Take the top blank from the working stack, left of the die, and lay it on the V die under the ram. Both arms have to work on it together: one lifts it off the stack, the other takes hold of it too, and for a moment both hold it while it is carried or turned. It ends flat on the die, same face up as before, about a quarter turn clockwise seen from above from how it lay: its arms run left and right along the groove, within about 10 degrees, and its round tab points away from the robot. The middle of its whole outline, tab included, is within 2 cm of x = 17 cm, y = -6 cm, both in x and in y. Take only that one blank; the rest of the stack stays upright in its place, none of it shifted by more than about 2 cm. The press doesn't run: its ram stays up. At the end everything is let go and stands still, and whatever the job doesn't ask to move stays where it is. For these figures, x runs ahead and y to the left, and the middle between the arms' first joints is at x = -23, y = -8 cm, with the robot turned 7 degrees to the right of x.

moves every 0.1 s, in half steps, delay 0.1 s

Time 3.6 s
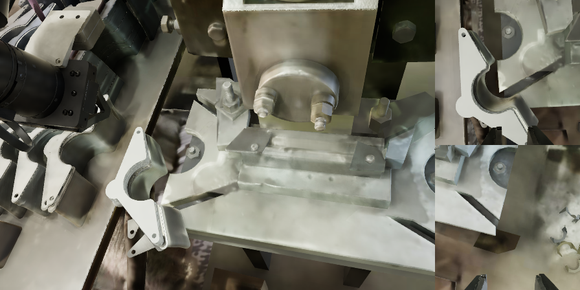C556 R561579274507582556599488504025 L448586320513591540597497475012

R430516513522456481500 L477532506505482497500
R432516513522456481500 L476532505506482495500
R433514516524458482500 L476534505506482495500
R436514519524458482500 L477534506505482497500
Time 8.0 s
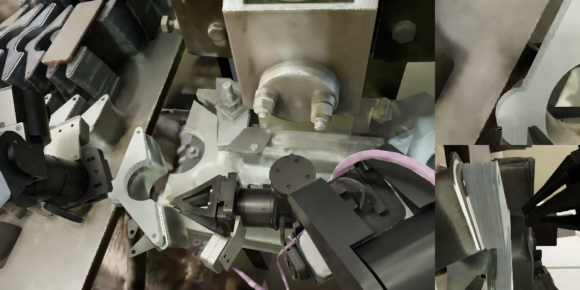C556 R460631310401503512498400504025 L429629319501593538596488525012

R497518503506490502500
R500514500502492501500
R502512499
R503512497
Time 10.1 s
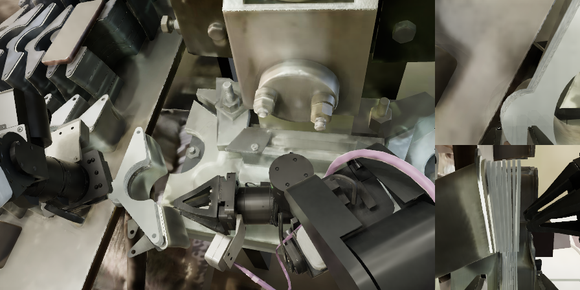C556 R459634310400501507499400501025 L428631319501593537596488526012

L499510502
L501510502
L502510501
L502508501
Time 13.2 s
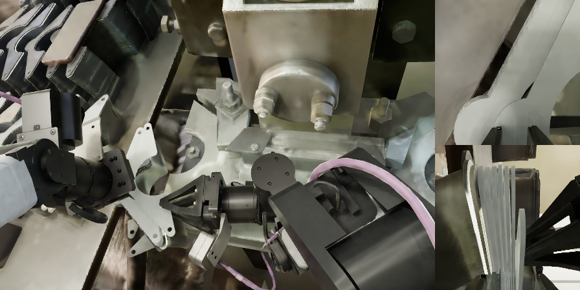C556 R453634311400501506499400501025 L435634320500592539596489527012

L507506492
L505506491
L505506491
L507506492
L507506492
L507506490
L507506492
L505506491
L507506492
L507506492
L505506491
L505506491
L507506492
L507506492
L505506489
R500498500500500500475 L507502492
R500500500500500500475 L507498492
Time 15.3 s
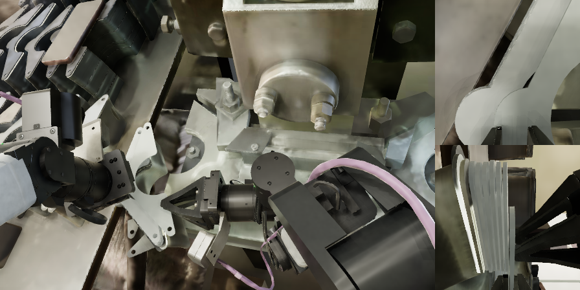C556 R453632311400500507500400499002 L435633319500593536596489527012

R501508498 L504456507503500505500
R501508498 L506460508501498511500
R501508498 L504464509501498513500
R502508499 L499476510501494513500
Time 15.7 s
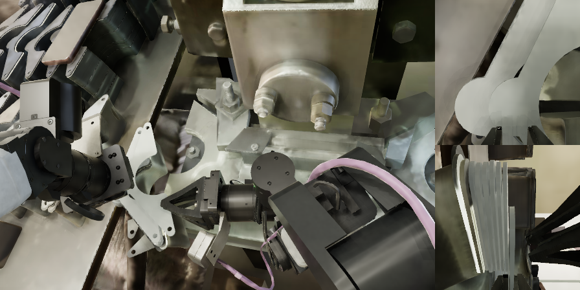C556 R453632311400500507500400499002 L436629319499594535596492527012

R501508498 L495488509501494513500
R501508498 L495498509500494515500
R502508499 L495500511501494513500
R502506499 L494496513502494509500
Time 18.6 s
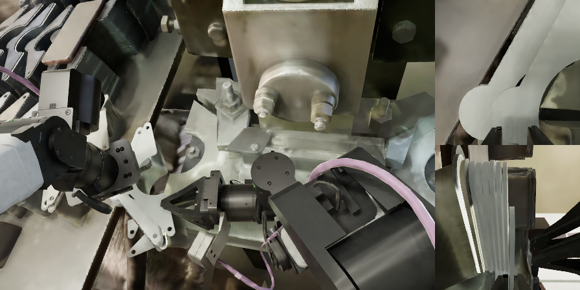C556 R453633311400500507500400499002 L436629320489594534595500530012

R502498499 L500498500500500500540
R501480498 L500498500500500500529
R501464498 L500498500500500500509
R501454496496498499498
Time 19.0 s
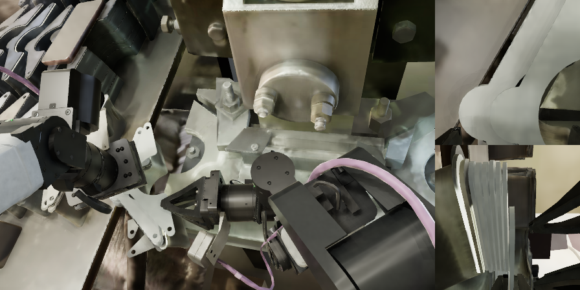C556 R453632311400501507499400500002 L436629320489594534595500530057

R502456499
R502452499
R502446499505496504498
R501444498505496504499
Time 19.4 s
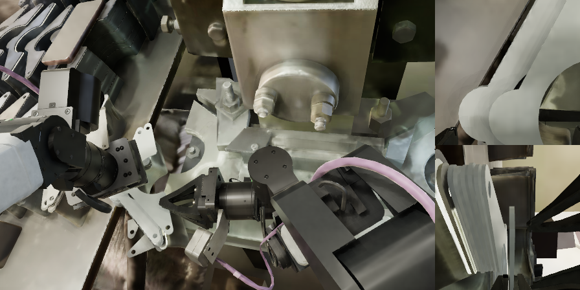C556 R453631311400503507497400504002 L436629320489593534595500530060

R502440499507496504499
R502438499509496505499
R502436499511496505499
R502434501512496508499
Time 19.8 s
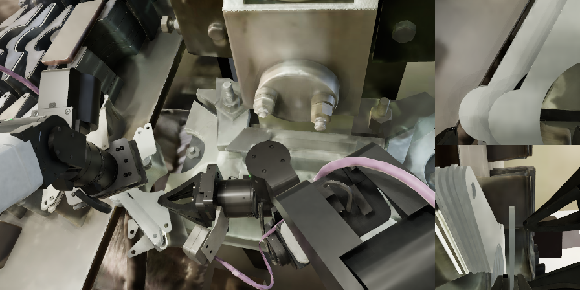C556 R453629311400505507496400507002 L436629320489593534595500530060

R502436499512494508499
R502442499512494508499
R502444499512494508499
R502444499512496508499
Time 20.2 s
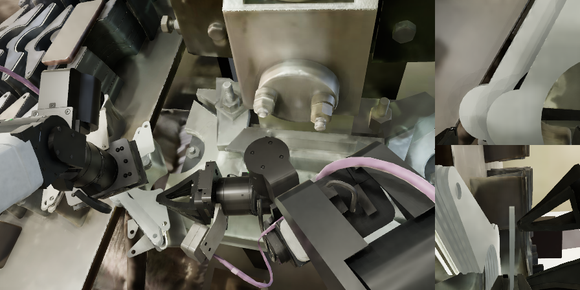C556 R453628311400505506495400507002 L436629320489594534595500530060

R502442499514496508499
R502442499514496508499
R502442499514496508499
R502444499514496508498
R502444499514496508498
R502444499514496508499
R502446499514496508499
R502446499514496508499
R502450499512496508498
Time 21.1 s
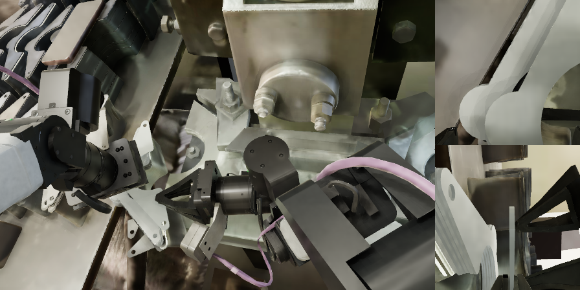C556 R453627311400505506496400506002 L436629320489594534595500530060

R504460499511496505499
R504464499509498505498
R504464499509498505499
R504466499511498505499
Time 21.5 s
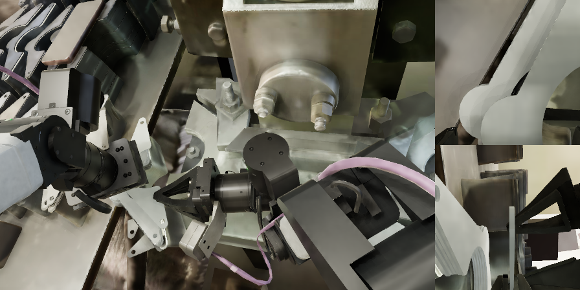C556 R452625311400504505496400505002 L436629320489594534595500530060

R504468501509498505499
R504468501509498505498
R504468501509498505499
R504468499509498505499
R504468501509498505499
R502472499509498505499
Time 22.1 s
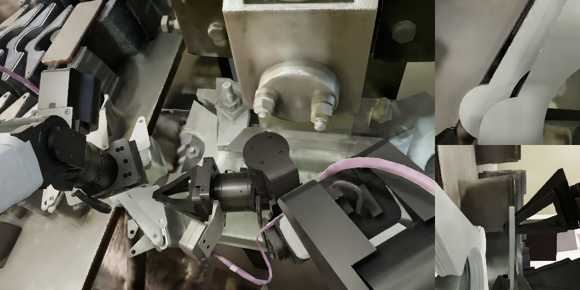C556 R452624311400504505497400505002 L436629320489594534595500530060

R502478499507498504499
R502480499507498504499
R502478499507498504499
R502478499507498504499 L500500500500500500465
R502480501507498504499 L500500500500500500465
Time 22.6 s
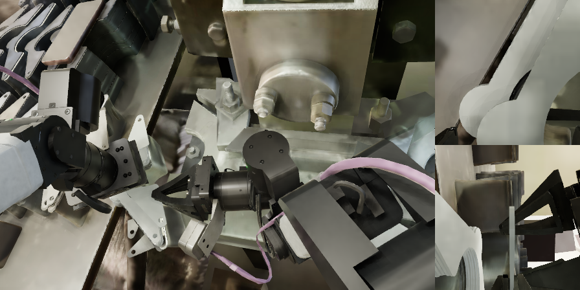C556 R452623311400503505497400504002 L436629320489594534595500530052

R504480501507500504498 L500500500500500500482
R503480503507500504499 L498502499499502502492
R503480503507500504499 L498502499499502502492
R503480503507500504499 L498502499499502502492
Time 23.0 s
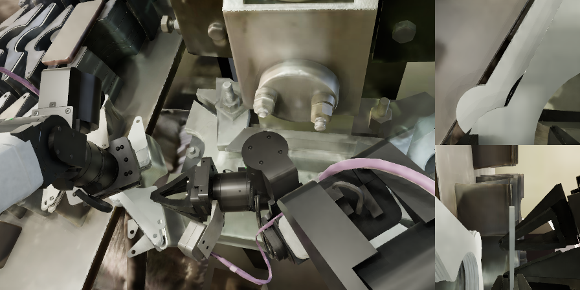C556 R452623310400503504497400504002 L436628320489593534595499532034

R503480503507500504499
R503480503507500504499
R510480488508516502499 L510504493500520500490
R517482471507534498499 L525506486501536498490
R520484460507546496499 L535508479501550496490
R519486462509550496499 L538512478501556498490
R517488470511552497499 L536512483502558501490
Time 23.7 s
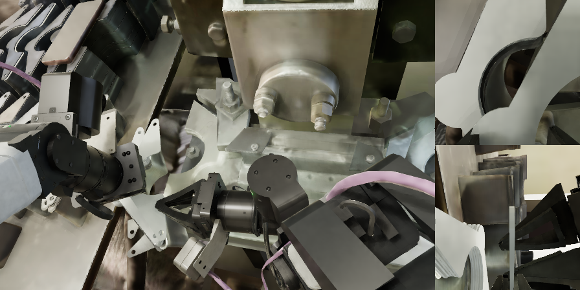C556 R455623305402507520494400506002 L441628318499594535598495517033

R518488474511554497499 L539512488502560501490
R517488478511554497499 L540512491504560501490
R516490482509554496499 L540512491504562501490
R515490485509554498499 L540512493503564503490
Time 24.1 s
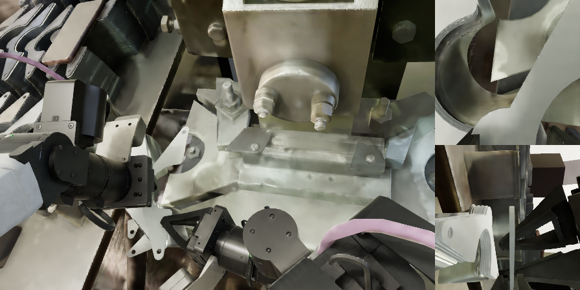C556 R458623300412510546492401507002 L448629315511594533599491491033

R516490488509556498499 L539512495503564503490
R515492490507558498499 L541514495503566503490
R517492492507558498499 L543516496503566503490
R518490497507556498499 L542514498503564503490
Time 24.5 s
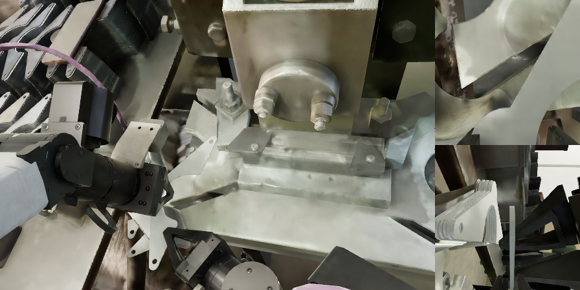C556 R459624296427512567491401508002 L454630314521593529593489466033

R519486499507550498499 L540510499504560501490
R516484501506544500499 L534508499504552501490
R513484504506530500499 L521508500503540503490
R512484503508526500499 L516506501505536504504
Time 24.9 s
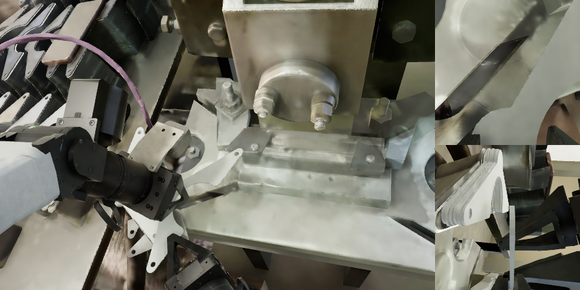C556 R461625295444514582490401510002 L460631313529593523583488446032

R510484503506526500499 L515508500505534504500
R508484500506528502499 L517510499503538505490
R508486500506528502499 L516512496503538505490
R508486502506526502499 L513510498503536505490
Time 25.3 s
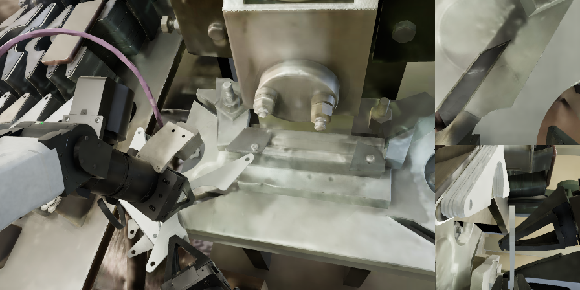C556 R461625294454514588490401511002 L463631312533592521577487437032

R504484501506518502499 L507510498503528505504
R504486501506512502499 L500512500502522507500
R504486501506508502499 L498512499502518507490
R502486501506506502499 L496512501502516507490
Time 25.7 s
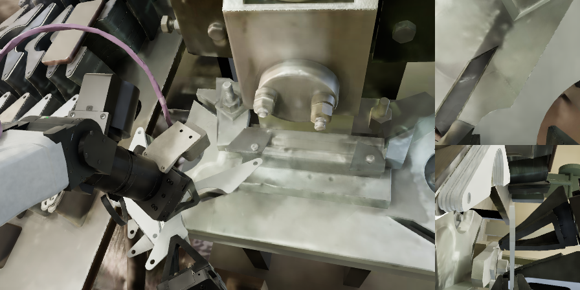C556 R462625294460514591490401511002 L464630312535592518572487432032

R502486501506504502499 L496512501502514507490
R502486501506504502499 L496512501502514507504
R502486501506504502499 L496512501502514507500
R502486501505504504499 L496512501502514507490
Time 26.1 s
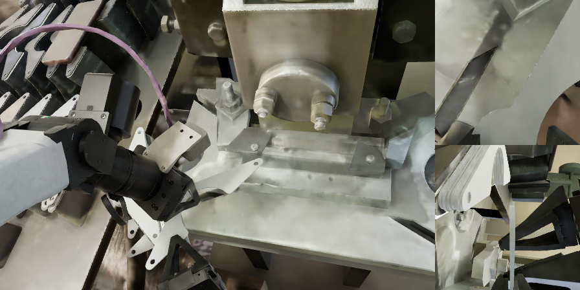C556 R462625294461514591490401511002 L465630312535592518572486431032

R502486501505504504499 L496512501502514507526
R502484501508504502499 L494510500504514507526
R501484502508504502499 L496508499501508504518
R502486501506504502499 L502502499
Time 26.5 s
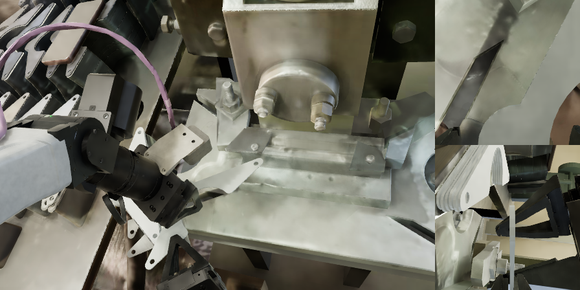C556 R462624294461514591490401511002 L463632313531593518567492427057

R502488501506504502499 L505502497497498495500
R502488501505504504499 L506502495495496494500
R501488502505504504499 L506502495495494494500
R503488503505504504499 L497474489495494494500
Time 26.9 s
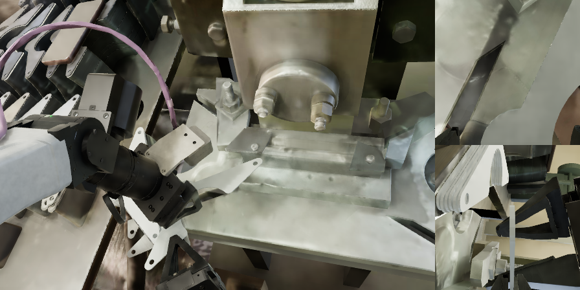C556 R462624294460514591490401510002 L463632313531593519565493424058

R503488503505504504499 L486448483495494494500
R503488503506504502499 L485440481493492494500
R504490501504504501499 L483428479496492491500
R504492501504504501499 L486426469495494490500
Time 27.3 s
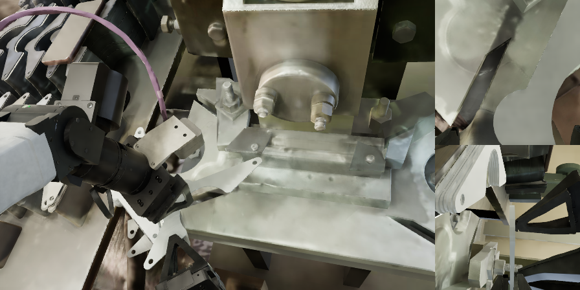C556 R462624294460513591491401510002 L460625313530593520565495424058

R517496505504520501499 L490426464496498484500
R531500507506536502499 L498426464500500479500
R542504512508548502499 L510434465504502472500
R547508516507554504499 L520442466508504467500
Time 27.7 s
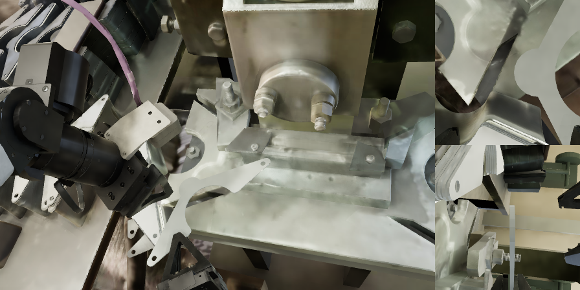C556 R464623295467511594491401509002 L456614312531592525565498424058

R556520522506558502499 L529446471511506462500
R564528525504560501499 L535448479516508459500
R568530530502560501499 L543454481520510454500
R571532535502560501499 L547462480522510452500
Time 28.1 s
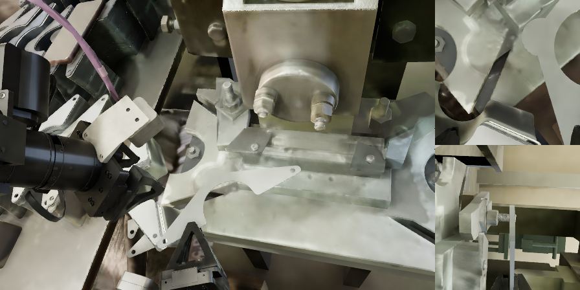C556 R469622298491507599496400506002 L457606310542585532562499422058

R575536549501560498499 L553470482525512449500
R582540561500560494499 L555468489528512448500
R566540544498546491499 L545470496521510456500
R562540543496542491499 L542470500521510456500
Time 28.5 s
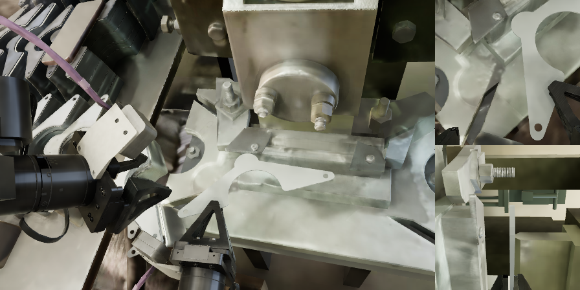C556 R478623307517504598501400504002 L461603307556572540558501418058

R558540544496538491499 L542470500523510457500
R553538549496536491498 L541474495520510458500
R553540547495534490499 L535472495514508465500
R548540537493528490499 L527474500508506471500
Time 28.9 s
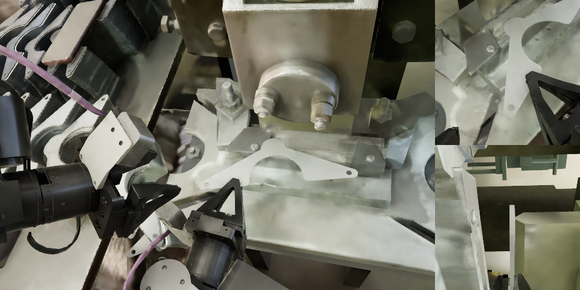C556 R485624315534502594503400501002 L465602308566560545554504416058

R536540527493522490498 L520480497500504477500
R529540521493518490498 L516488494497502480500
R525540515493516490498 L515490492495500480500
R523538513493514490498 L514492494495500482500
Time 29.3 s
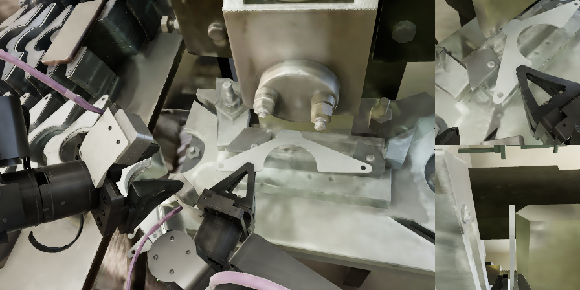C556 R490624321543502590503400501002 L466600308569556547553506415058

R522536511493514490498 L515492492493500481500
R520536510493514490499 L515492492493500481500
R520538510491514489499 L513492491493500481500
R520538510491512489499 L513492491493502481500
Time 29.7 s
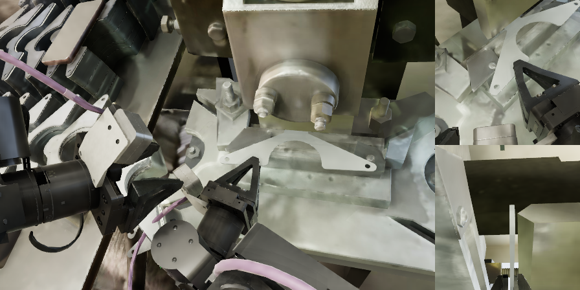C556 R492625323547502588504400500002 L466600309569555547553506415058

R517538505491510489498 L513494491493502481500
R515538500493508490498 L515494492492502483500
R509538496491506489499 L515492490494502484500
R507534496493506490498 L515492490494502484500
